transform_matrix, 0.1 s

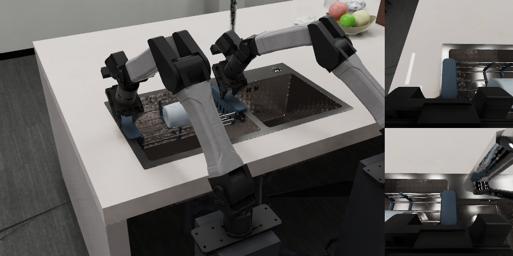R 548 -40 16, 61 -2 -79, 0 -100 2, 43. L 533 332 18, 62 -2 -79, 0 -100 2, 39. Camera -549 622 723, 75 -36 -55, -43 -90 0
right matrix: 0.791 -0.005 0.612 0.548 0.006 -1.000 -0.015 -0.040 0.612 0.015 -0.791 0.016; gripper: 0.043
left matrix: 0.787 -0.002 0.618 0.533 0.011 -1.000 -0.016 0.332 0.617 0.020 -0.786 0.018; gripper: 0.039

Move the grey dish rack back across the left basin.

right matrix: 0.791 -0.005 0.612 0.548 0.006 -1.000 -0.015 -0.040 0.612 0.015 -0.791 0.019; gripper: 0.058
left matrix: 0.791 -0.001 0.612 0.532 0.009 -1.000 -0.013 0.333 0.611 0.016 -0.791 0.020; gripper: 0.054
